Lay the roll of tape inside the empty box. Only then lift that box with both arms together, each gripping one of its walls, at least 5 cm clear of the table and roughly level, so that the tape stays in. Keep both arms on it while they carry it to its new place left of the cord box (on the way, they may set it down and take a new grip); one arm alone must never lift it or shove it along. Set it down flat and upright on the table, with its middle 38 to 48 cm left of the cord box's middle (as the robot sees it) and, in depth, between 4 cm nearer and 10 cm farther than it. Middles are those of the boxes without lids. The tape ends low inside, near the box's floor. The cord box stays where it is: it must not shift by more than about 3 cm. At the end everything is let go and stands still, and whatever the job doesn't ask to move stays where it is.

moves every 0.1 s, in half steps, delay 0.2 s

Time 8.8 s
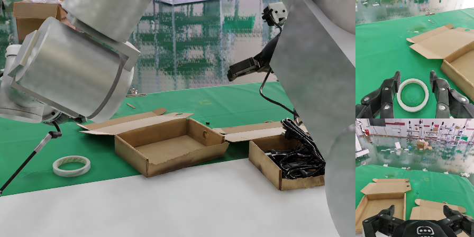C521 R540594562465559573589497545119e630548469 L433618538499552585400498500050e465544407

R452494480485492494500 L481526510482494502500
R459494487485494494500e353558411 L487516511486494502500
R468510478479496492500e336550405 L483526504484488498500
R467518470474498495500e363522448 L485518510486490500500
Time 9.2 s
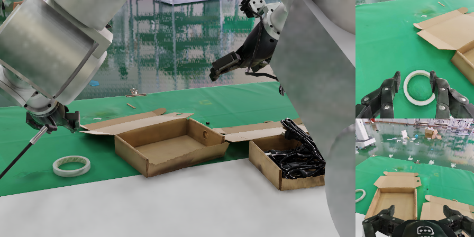C521 R530594557464569563584495554119e615552472 L428626538494566575400500492050e457539413

R480512484484500500500 L491510509490494499500
R487504494490498497500 L497508506492494497500
R485504488491496495500 L492510503492492499500
R481500492493496495500 L498510504494494499500
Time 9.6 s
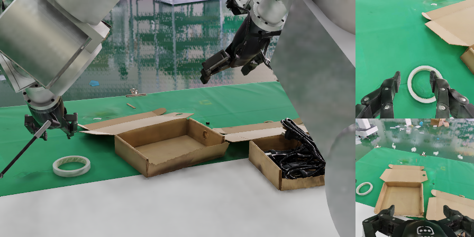C521 R526597553465578552583500556119e595556464 L425629539490572569401500485050e456538418

R485502494492498497500 L497508506494494497500
R487502494494498497500 L496510502494494497500
R487504492494498497500 L496506504494494499500
R489504493494496495500 L496508502494494499500
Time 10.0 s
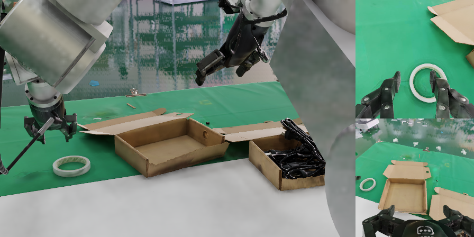C521 R522598551466581547582500557119e589555467 L424631539487575565402500481050e457539421

R489502495494496495500 L497504506
R492500497 L498502504
R496500500
hold
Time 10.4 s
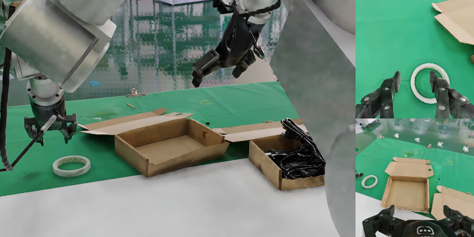C521 R521598550468584544581500559119e586554468 L423632539486577563402500478050e457539423

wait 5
L498512498
L496524496
L495542491
L493552493
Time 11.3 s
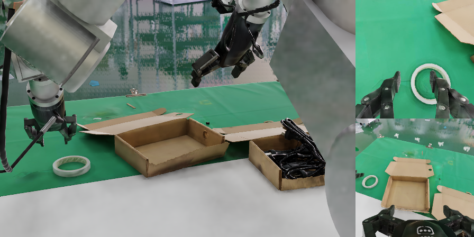C521 R520598550468584544581500559119e585554469 L423634539486576563402500478050e458540425

L492554497
L492548501
L494538503
L496532504
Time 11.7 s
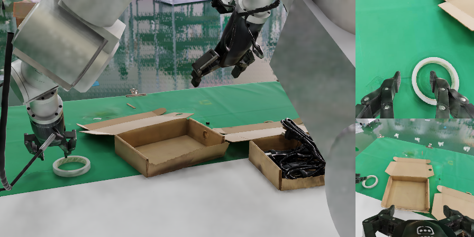C521 R520598550468584544581500559119e585554469 L423644539486576563402500479050e461541429

L496516502498498500460
L496504500498498500460
L496498500500500500460
L498500500500500500478
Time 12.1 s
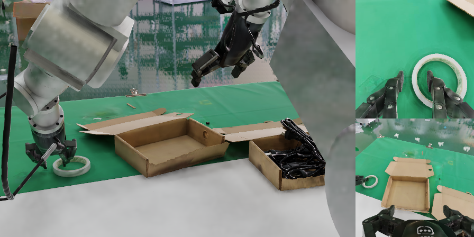C521 R520598550468584544581500559119e585554469 L422648540486577562402500478021e463542434

L496500498500500500490
L498500500500500500490
L498500498500500500490
L498480498
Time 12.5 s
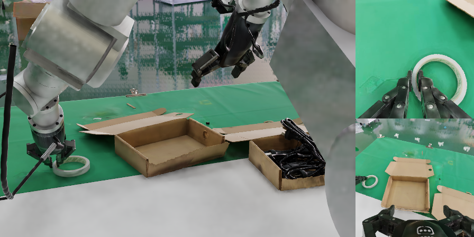C521 R520598550468584544581500559119e585554469 L422648540486577563402500478011e462542433

L500462500
L500436502
L504422502
L502428502
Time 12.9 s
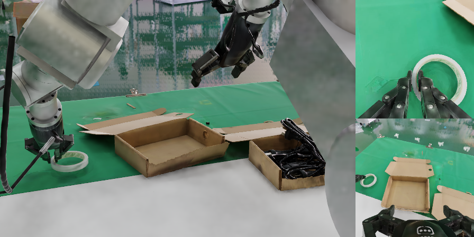C521 R520598550468584544581500559119e585554469 L422641540486577562403500477011e460540430

L504444502
L502472500
L500490500
hold
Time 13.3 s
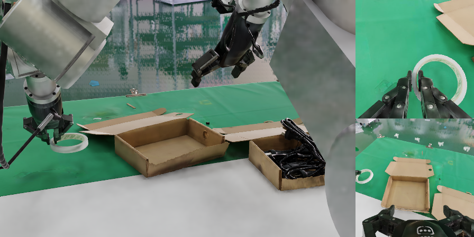C521 R520598550468584544581500559119e585554469 L422630540486577563402500478011e456538424

hold
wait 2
R498516516502500502460 L517498506
R496532532502502502460 L539498512500498500490
R499550542502504502460 L564498521
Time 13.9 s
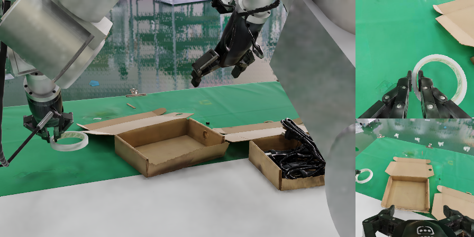C521 R520599551467583545580500559115e585554469 L422630540485577562403499478011e457539424

R497554548502502502460 L572498522500498498490
R499558548502504502460 L572498522
R501536526500504500463 L548498518
R501534530500502500478 L545498515502498498490
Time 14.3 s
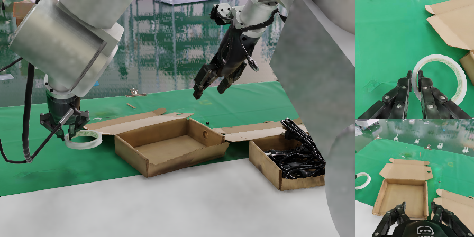C521 R519609561466582547582501558057e584554468 L434630544484577562403499476011e461543425

R497542546504502502491 L553498516
R498554552 L580500525
R501538530 L550498518
R498536534502504502500 L551498516500498498490
